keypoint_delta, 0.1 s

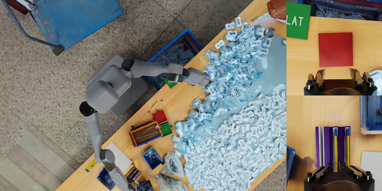R -97 1978 -779, 0 100 0, -76 0 65, 14. L 443 1968 59, -1 100 1, 66 0 75, 59. Camera 2011, 1 100 -4, 100 -1 0

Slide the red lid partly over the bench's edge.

R499500499505500495496500503 L502498496506499503499499497
